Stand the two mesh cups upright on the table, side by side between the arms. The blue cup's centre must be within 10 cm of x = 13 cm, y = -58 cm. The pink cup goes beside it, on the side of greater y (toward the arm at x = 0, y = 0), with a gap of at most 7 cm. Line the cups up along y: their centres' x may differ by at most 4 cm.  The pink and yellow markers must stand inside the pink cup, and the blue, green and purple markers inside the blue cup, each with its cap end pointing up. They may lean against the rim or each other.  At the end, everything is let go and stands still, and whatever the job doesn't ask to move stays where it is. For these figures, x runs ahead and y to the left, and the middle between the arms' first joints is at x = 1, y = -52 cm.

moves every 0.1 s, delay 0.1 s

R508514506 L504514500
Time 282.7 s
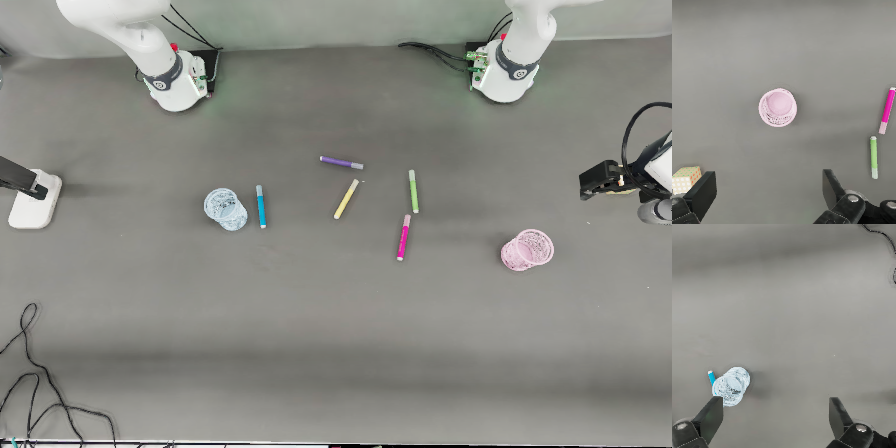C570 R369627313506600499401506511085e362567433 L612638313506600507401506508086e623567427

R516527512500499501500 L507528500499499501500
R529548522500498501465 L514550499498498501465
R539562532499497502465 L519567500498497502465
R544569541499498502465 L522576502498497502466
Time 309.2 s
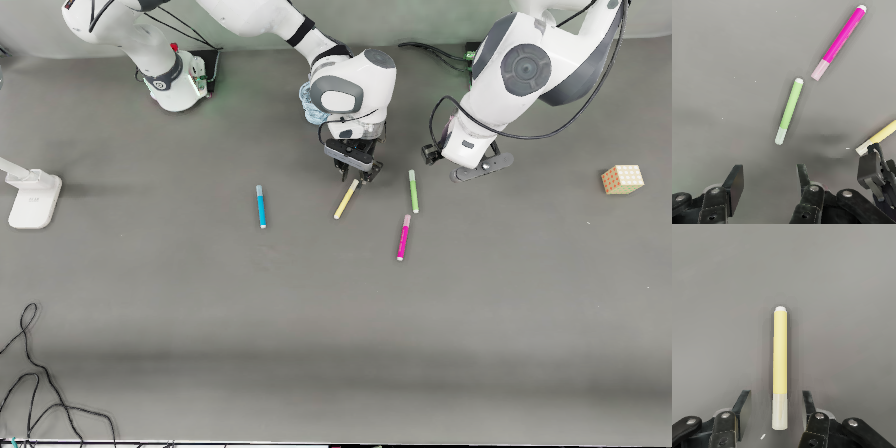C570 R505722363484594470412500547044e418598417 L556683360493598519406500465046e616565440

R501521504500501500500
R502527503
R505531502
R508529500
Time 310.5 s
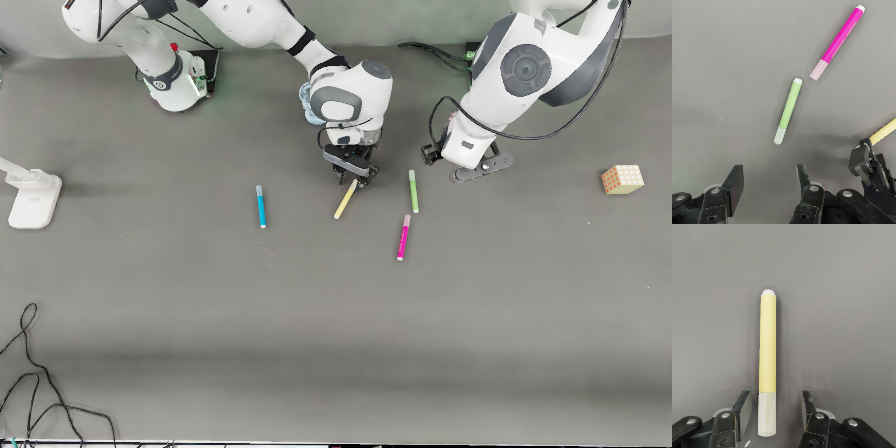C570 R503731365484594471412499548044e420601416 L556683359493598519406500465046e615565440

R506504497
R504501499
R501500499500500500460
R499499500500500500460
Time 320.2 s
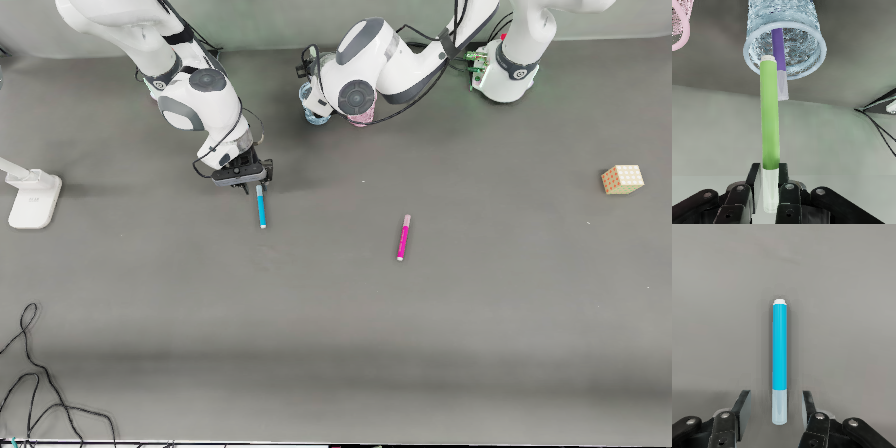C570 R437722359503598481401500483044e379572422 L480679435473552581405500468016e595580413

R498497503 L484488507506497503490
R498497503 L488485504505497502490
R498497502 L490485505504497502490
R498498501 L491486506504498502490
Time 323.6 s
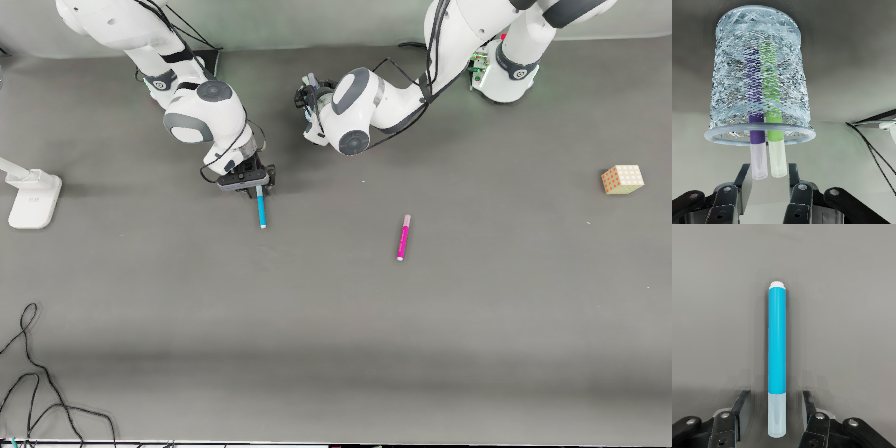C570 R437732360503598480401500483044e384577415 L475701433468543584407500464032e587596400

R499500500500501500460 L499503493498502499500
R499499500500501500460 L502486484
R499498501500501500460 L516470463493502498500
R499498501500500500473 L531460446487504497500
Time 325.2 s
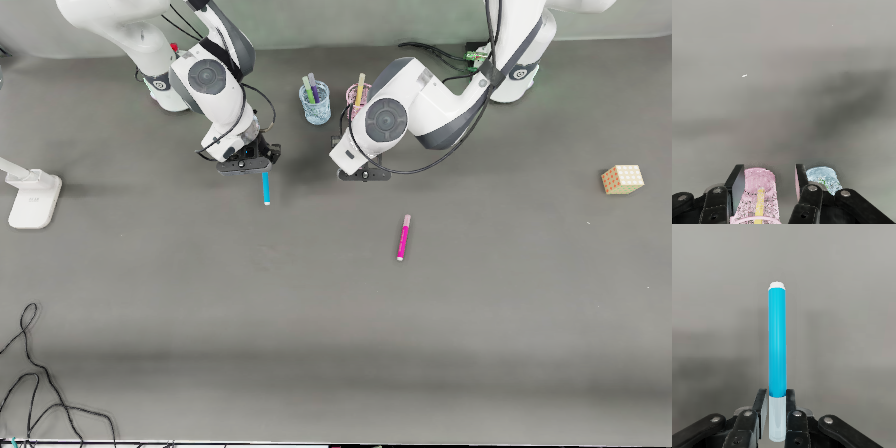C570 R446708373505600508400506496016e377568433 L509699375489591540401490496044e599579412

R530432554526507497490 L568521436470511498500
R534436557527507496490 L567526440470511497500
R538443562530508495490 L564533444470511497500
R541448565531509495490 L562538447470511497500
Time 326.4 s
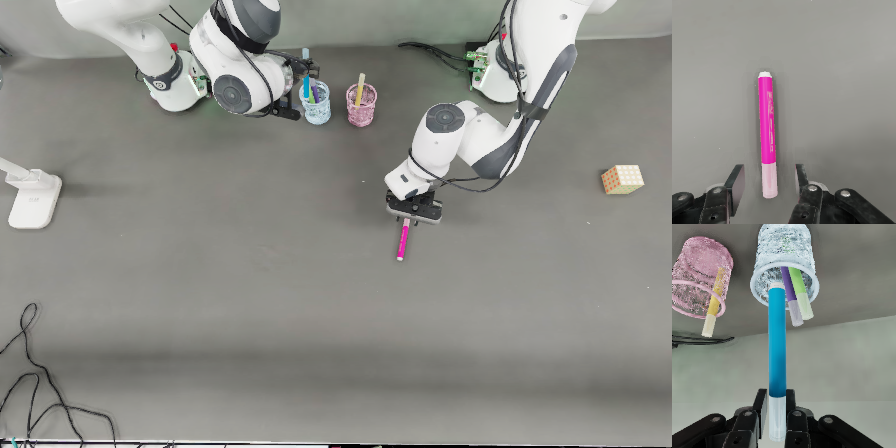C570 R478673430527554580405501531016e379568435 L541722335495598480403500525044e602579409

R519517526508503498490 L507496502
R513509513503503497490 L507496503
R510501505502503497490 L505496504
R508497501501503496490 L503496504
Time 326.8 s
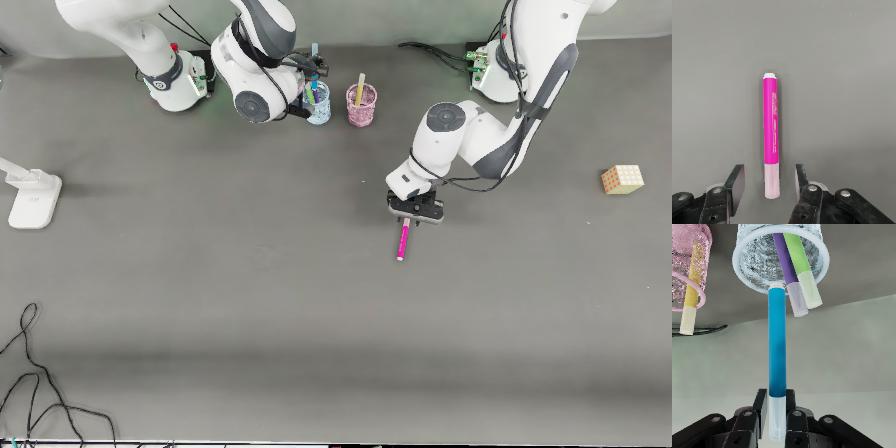C570 R482678438527546585405497532016e383571429 L542721334496598479403500523044e602579410

R507496501501503496490 L502497503
R507496501500503496490 L501499502
R505498501500502497490
R502499501
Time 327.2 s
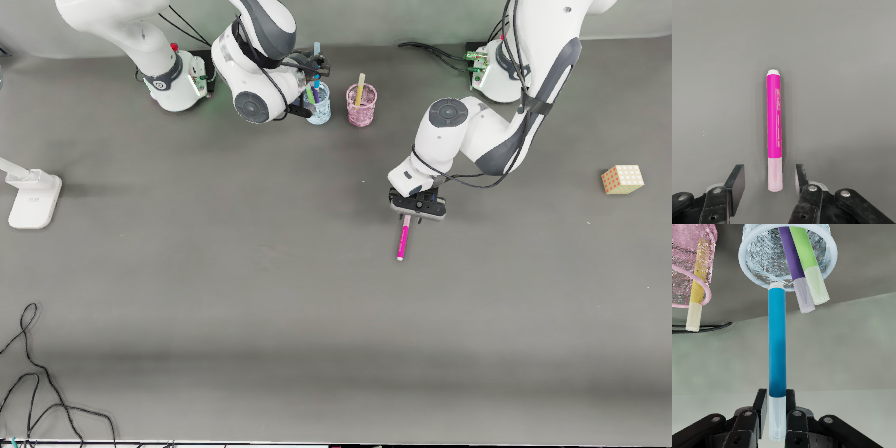C570 R483677438529545584406498534016e383571429 L543720335496598479403501523044e603578411

L499502499
R498500500 L498501499
R498500499 L498501499
R498499499 L498501499
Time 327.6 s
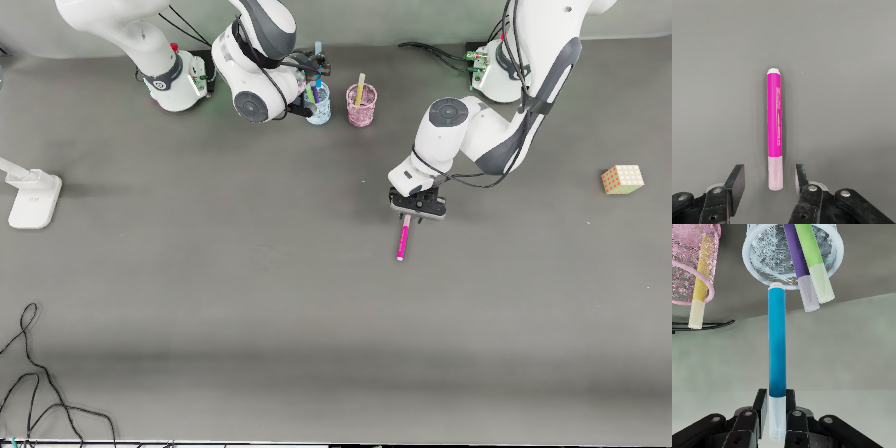C570 R484677438531544584406499534016e383571429 L543720336496598479403501523044e603578411

L498501498
L499501498
L499501498
L499501498
L499501498
L499501498
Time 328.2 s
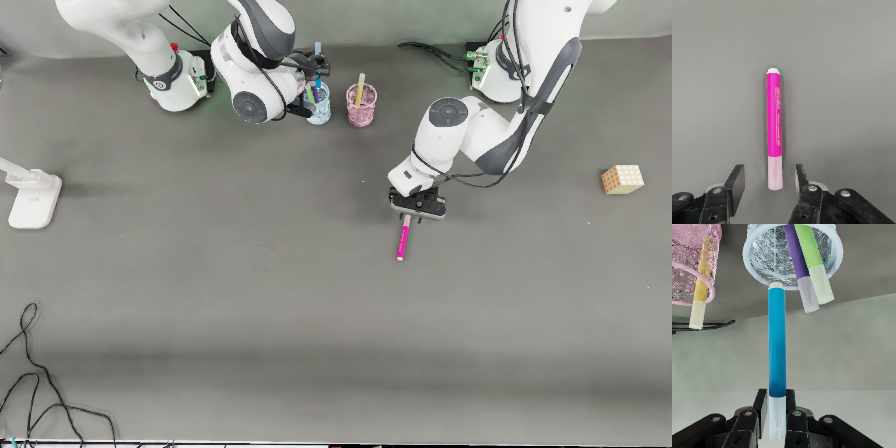C570 R484677438531545584406499535016e383571429 L543720336496598479403501523044e603578411

L499501498
L499501498
L499501498
L499501498
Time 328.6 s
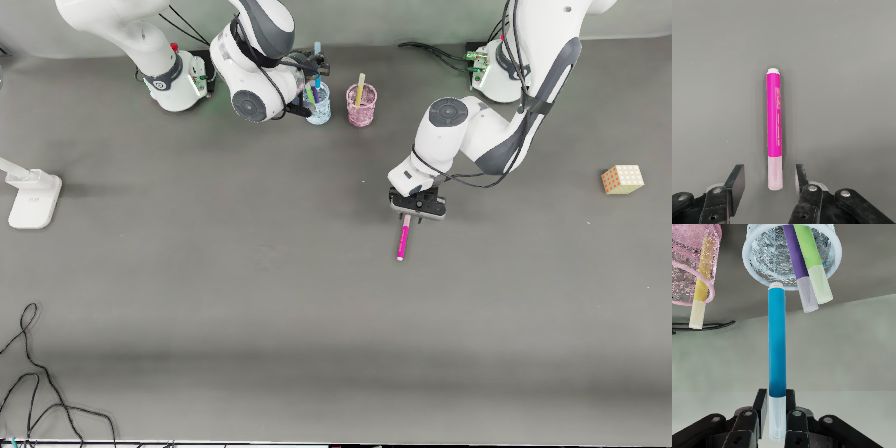C570 R483677438531545584406500535016e383570430 L543720335496598479403501523044e603578411

L499502499
L499502499
L499502499
R501503504 L499513499
R501507507 L499524499
R501521504 L499530499
R501535499 L498531499
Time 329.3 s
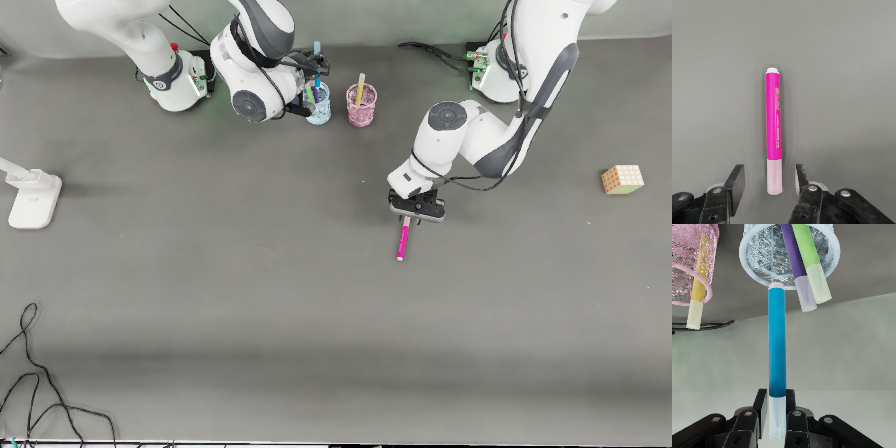C570 R483678439531545584406499535016e383571429 L543723335495598479403500523044e602580409

R502548493 L497524499
R503557490 L497516498
R503560489502498499490 L498507498
R502560488502497499490 L499501498
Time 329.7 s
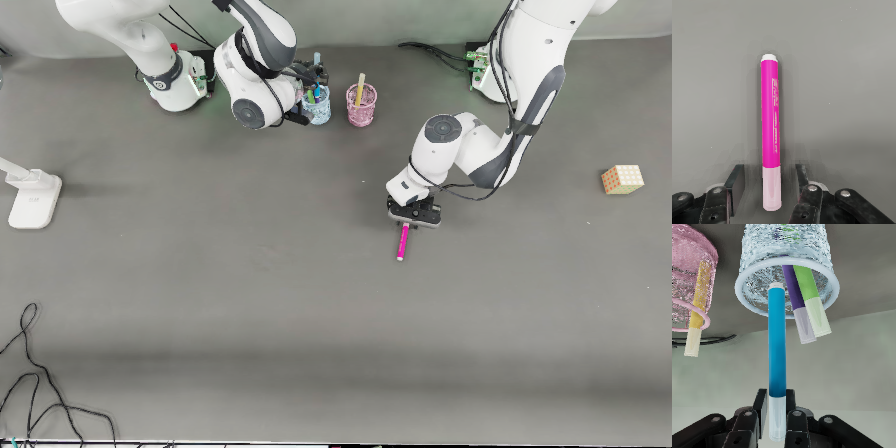C570 R482688438533546582407499537016e385573425 L543731335495598480403500523044e599584405

R503552489502496499490 L500498499
R506543490501496499490 L500497500
R507532492500496499516 L500497500
R506525494500496500516 L500497501
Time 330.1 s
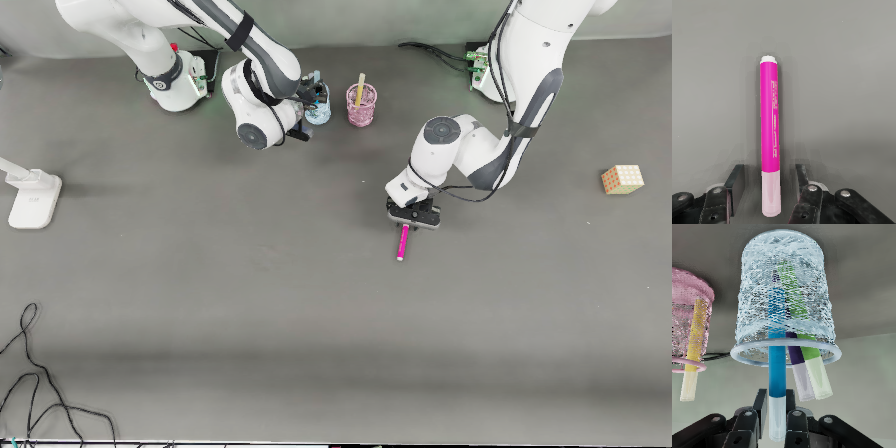C570 R481700435533544583407499537016e388578415 L543732335495598480403500523044e599585404

R505519496499496500516 L500497501
R504516497499496500509 L501497501
R504514497499497500500 L501497500
R503514497499497500500 L502497500
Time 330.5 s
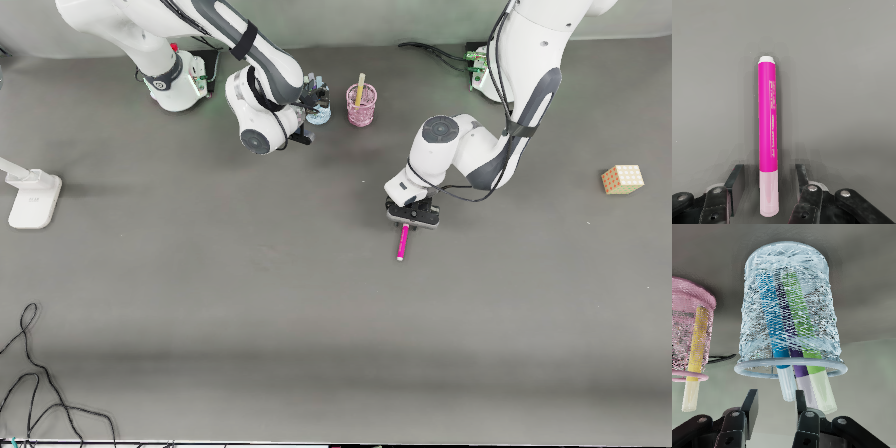C570 R482702435533544584407499537032e389580412 L542732335496598479403500523044e598585405

R503514497499497500500 L502498500500500500460
R503514497499497500500 L501498501500500500460
R501500490 L501498501500500500460
R498484483 L501499502501500500475
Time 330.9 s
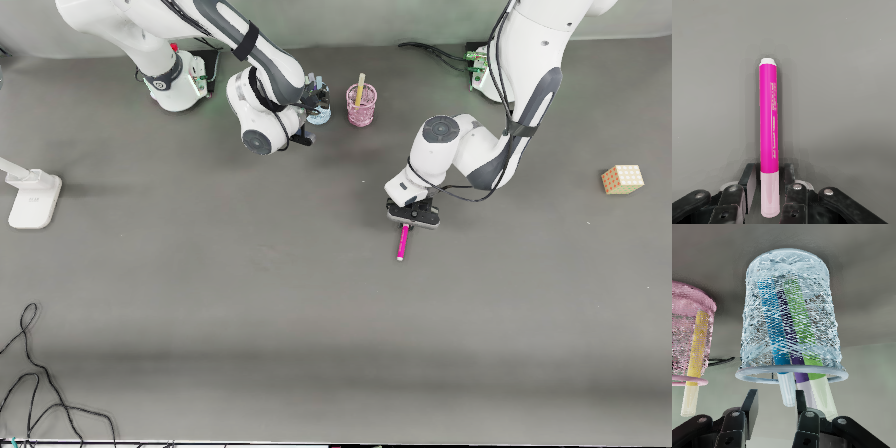C570 R482704434532545583407499536032e390581412 L542731334495598479403500523021e598584405

R491459470 L501499502501500500484
R485437460 L502500502501500500484
R480428458501500502514 L500485507504499500484
R478426460499500502514 L498470511506498500490
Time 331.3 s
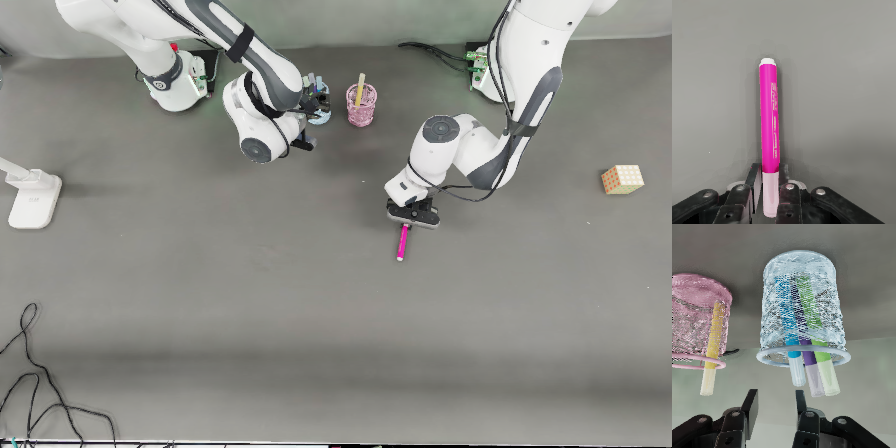C570 R482695426531543585406501534032e388580412 L542731334495598479403500523016e599584405

R482447476499500503514 L493450526512496500490
R486468491499500503500 L488435538517495501490
R490486502500500503500 L485429552521494502490
R492494506501500503500 L482430559522494502490
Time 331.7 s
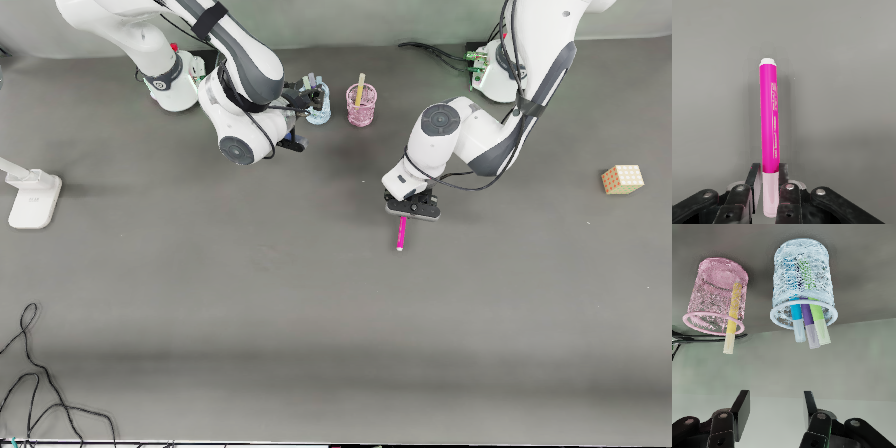C570 R479681416532544584406502534046e383575417 L540719341497599491401498517016e604578411

R492496506501500503500 L480435563523494503490
R492496506501500503500 L477440565524494504490
R492496505 L474444566525493505490
R494496503 L471447566526493506490
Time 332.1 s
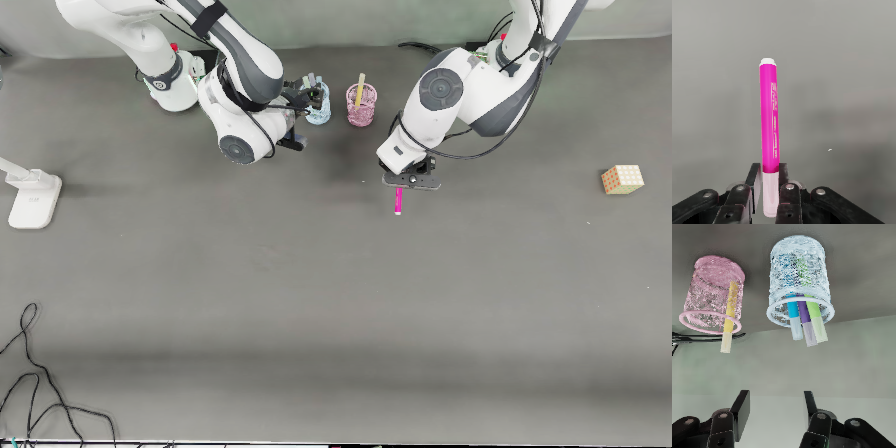C570 R478680417531544584406500534046e383575418 L535699361497599513400496507016e608570425

R495496502 L468450567527492506490
R496497501 L466452569528491506490
R498497500 L464456571529490506490
L463459574530489506490
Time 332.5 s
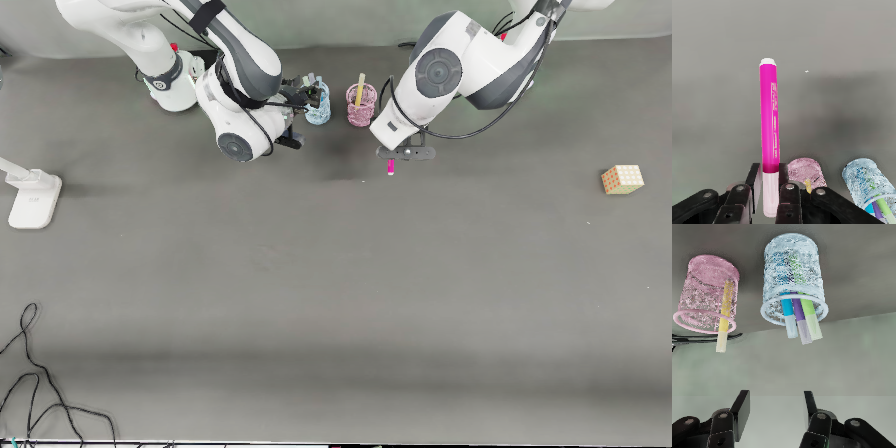C570 R477680418530545584406499534046e383574419 L529685382494593537400494497016e609568432

L462465576532487506490
L461469578533487506490
L461475579533486506490
L462480581534486506490
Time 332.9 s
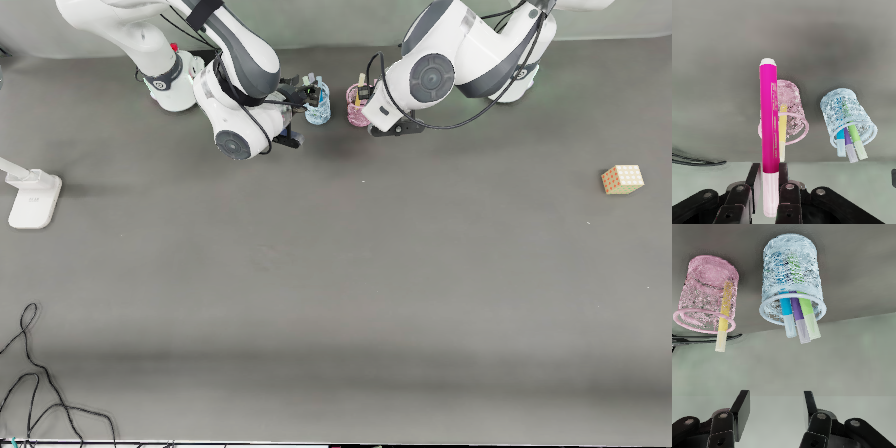C570 R477679418530545584406499534046e382574420 L520675406485576563402495483016e609567434

L464490582533486505490
L466497581531487505490
L471510565522490504490
L476519549514493503490
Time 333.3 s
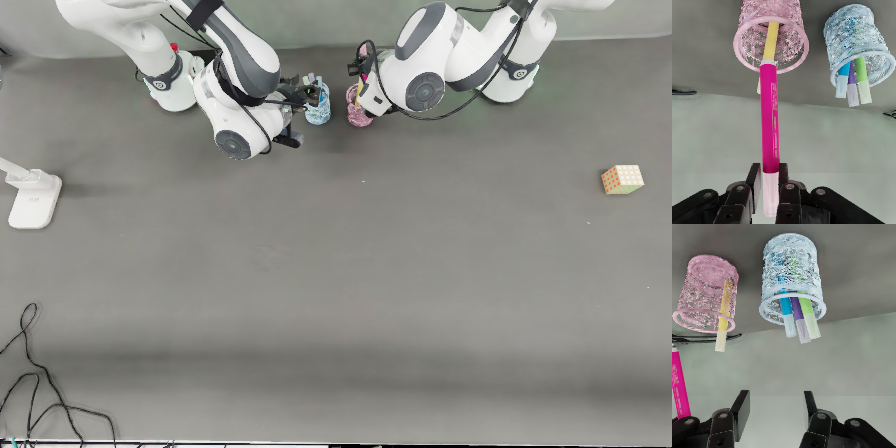C570 R477679418530545584406499534046e382574420 L513673430476554581404500471016e608567435

L480515525507495504490
L481507510505496505490
L482500501503496506490
L483497498503496506490
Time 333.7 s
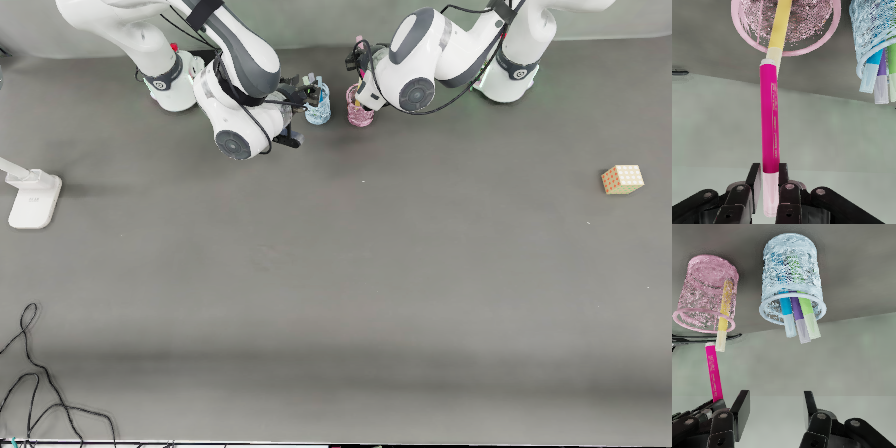C570 R477679418530545584406499534046e382574420 L511678440475549584405504469016e606568434

L483496498502496506490
L483496498502497506490
L486497499502498505490
L490498499502499504490
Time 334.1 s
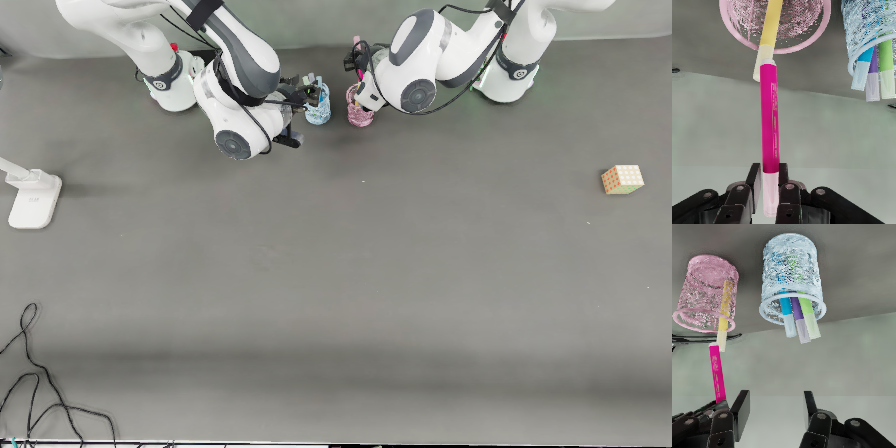C570 R477679418530545584406499534046e382574420 L509677440472547583406502467016e606568433

L493499500
L495499499
L497499499
R502500499 L498498500
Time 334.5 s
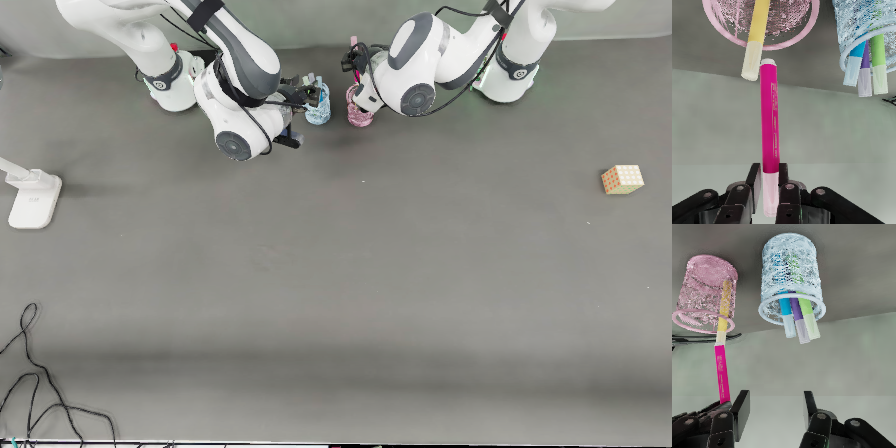C570 R477679418530545584406499534046e382574419 L507677440470545584406500466016e605569431

R502500499
R502500499
R502500499
L502500500
L502500500
L502500500
L502500500
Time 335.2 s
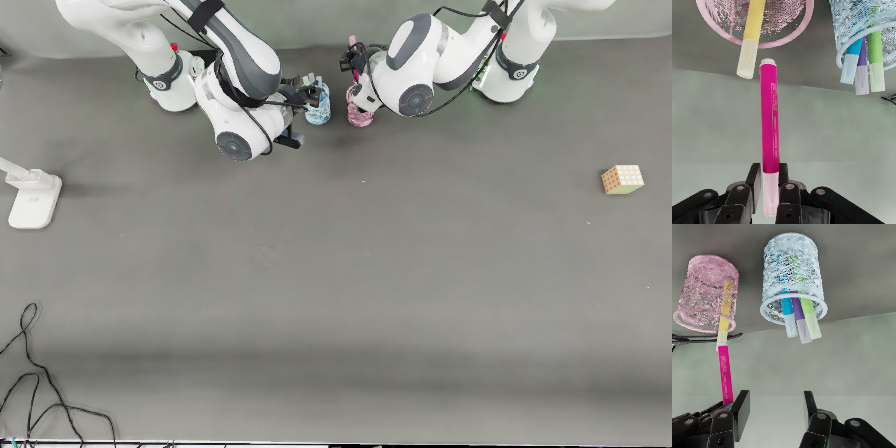C570 R477679418530545584406499534046e382574419 L507677440470545584406500466016e605569431

L502500500
L502500500
L504516496
L506532492
L508549488
L511561487
L512564487
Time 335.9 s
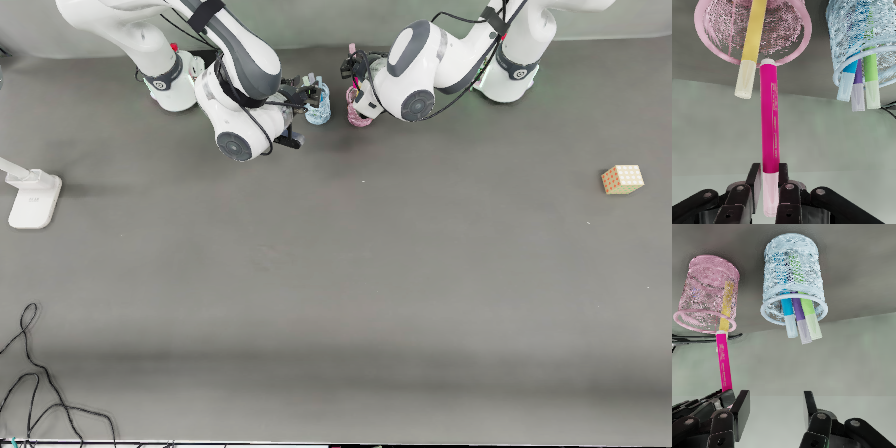C570 R477680418530545584406499534046e382574419 L507684437468546583407499464016e604571427

L511563488501503499490
L508552491501503500490
L504541492500504500490
L502528494500504500516
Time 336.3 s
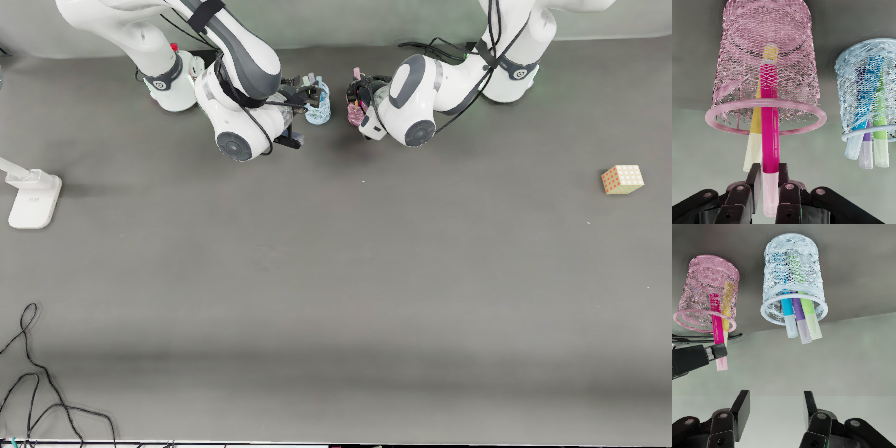C570 R477680418530545584406499534046e382574419 L510700434467545583407501463016e600577414

L502520495499504500516
L502513497498504500516
L503510498498504500507
L504508499498504500500
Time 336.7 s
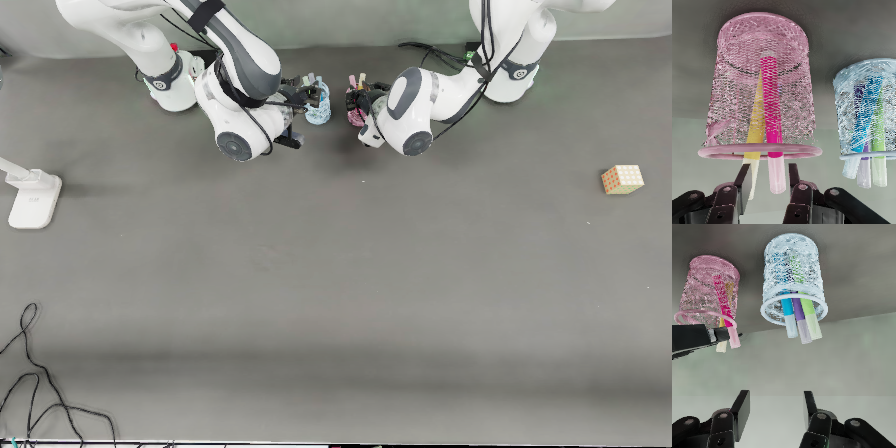C570 R477680418530545584406499534046e382574419 L509704433467544583407501462032e599581409

L505508499498504500500
L505508499498504500500
L505508499498504500500
L506495491499503500500
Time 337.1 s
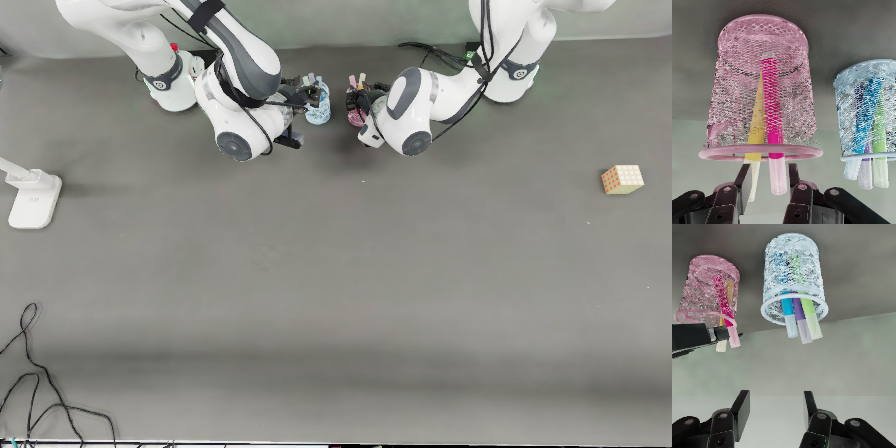C570 R477679418531545584406499534046e382574419 L510705433468545583407500464032e598581409

L507480483
L511456470
L517436461
L521427458500500498514
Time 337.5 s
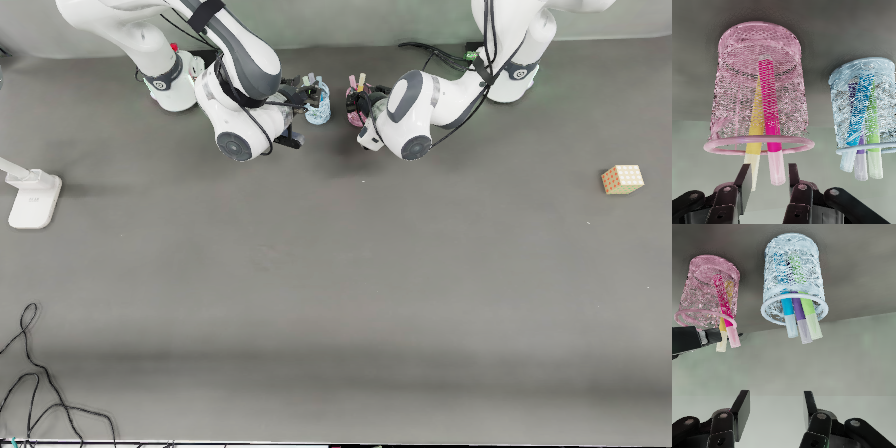C570 R477679418531545584406499534046e382574419 L510701428469544584406498466032e600580410

L523427460499499497514
L518449476498499496513
L513470491499499496500
L509487501500500496500
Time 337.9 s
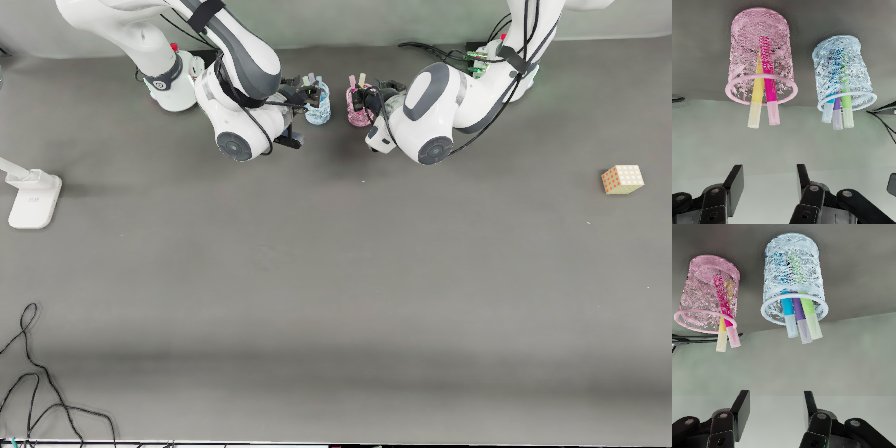C570 R477679418531545584406499534046e382574419 L514683416468545584406497466046e605574417

L507495505501500496500
L507497505502500496500
L506497505502500496500
L505497504501500497500
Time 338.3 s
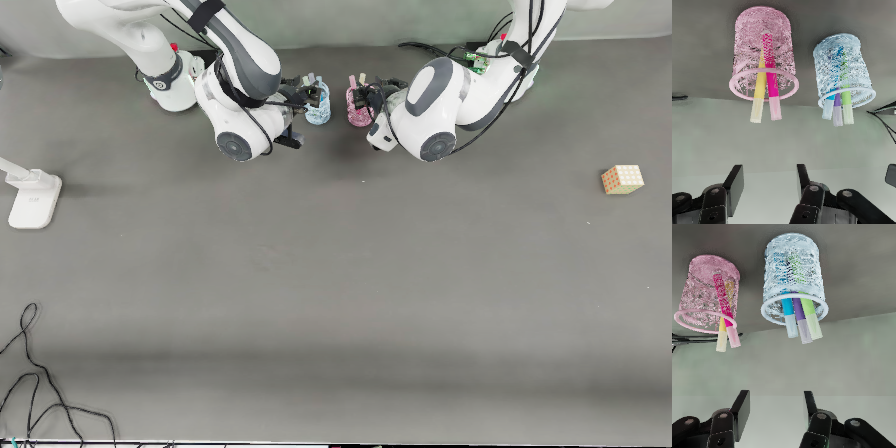C570 R477679418531545584406499534046e382574419 L515681415469545584406498466046e606573418

L504498503
L503498502
L503498501
L503498501
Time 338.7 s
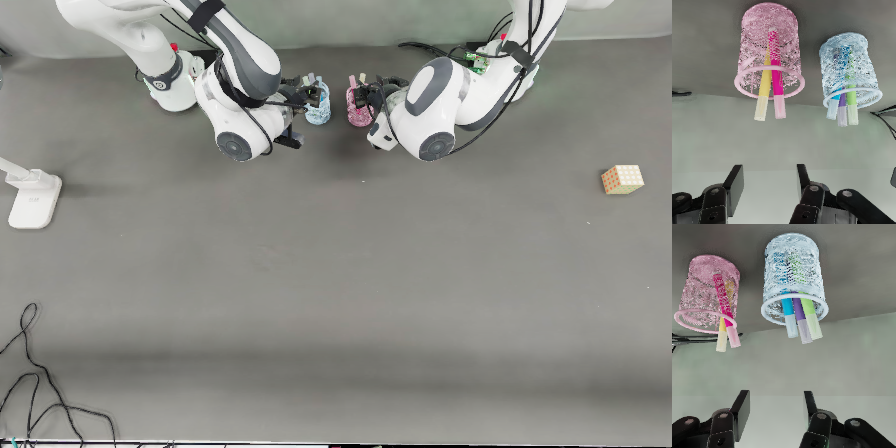C570 R477679418531545584406499534046e382574419 L516681416470545584406500466046e606573419

L502498500
L502499500
hold
hold
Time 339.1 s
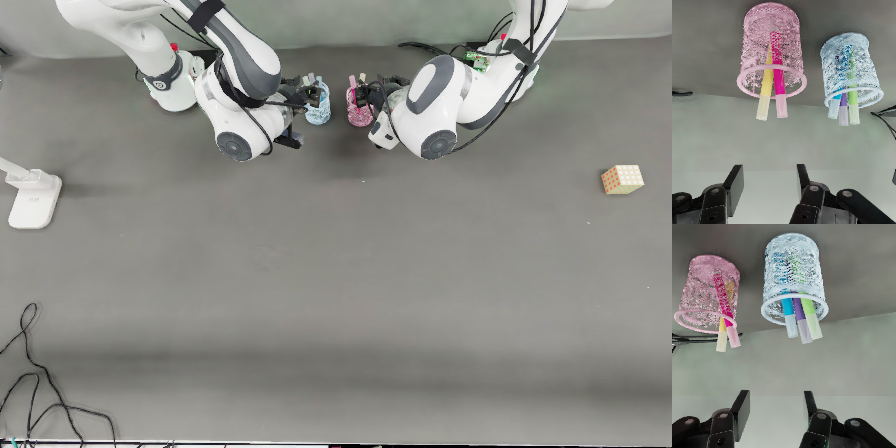C570 R477679418531545584406500534046e382574419 L516680416470546584406500466046e607573419

hold
hold
hold
hold
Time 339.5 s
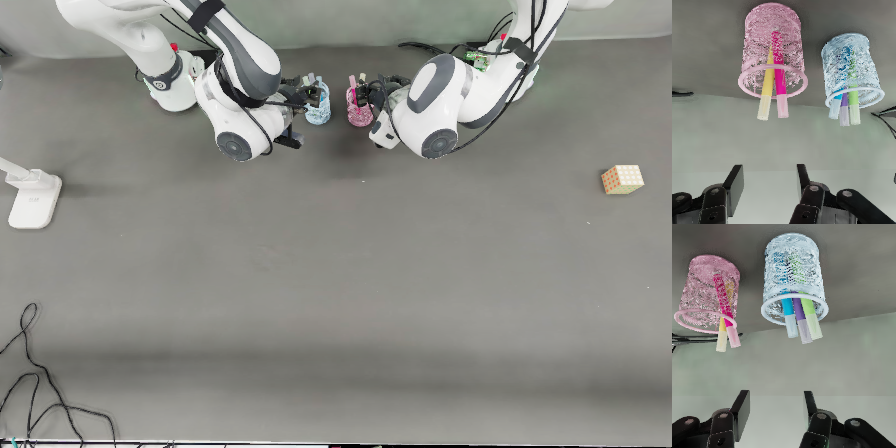C570 R477679418531545584406500534046e382574419 L517680417470546584406501466046e607572420

hold
hold
hold
hold
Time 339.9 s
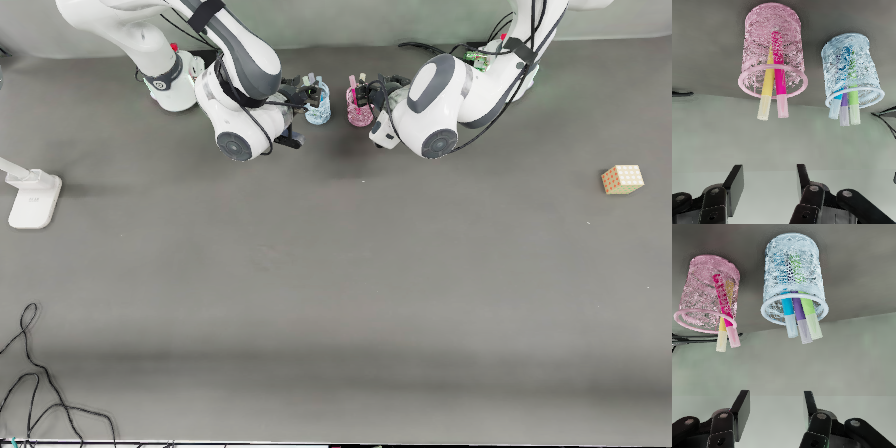C570 R477679418530545584406500534046e382574419 L517680417470546584406501466046e607572420

hold
hold
hold
hold
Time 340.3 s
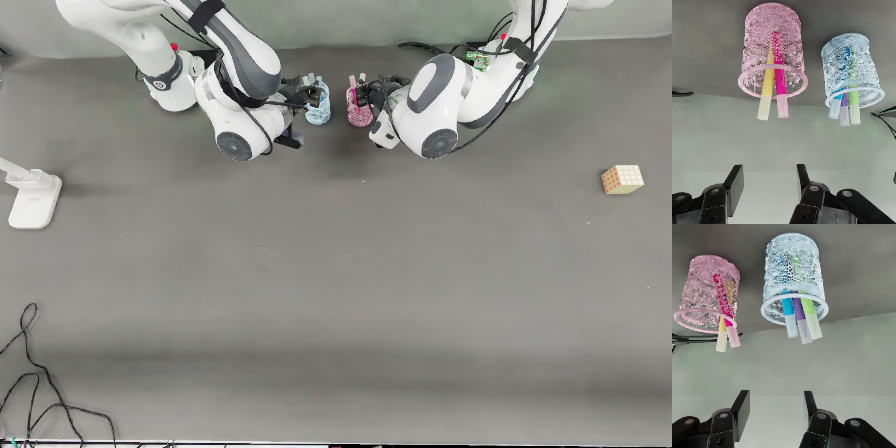C570 R477679418530545584406500534046e382574419 L517680417470546584406501466046e607572420

hold
hold
hold
hold
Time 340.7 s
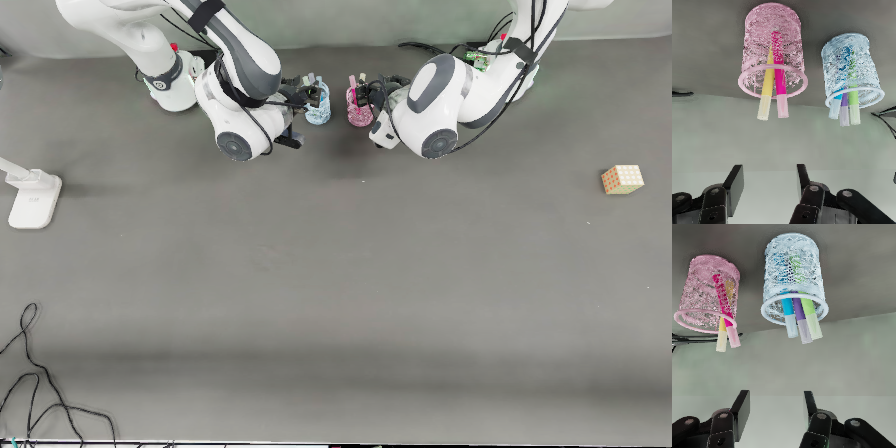C570 R477679418530545584406500534046e382574419 L517680417470546584406501466046e607572420

done
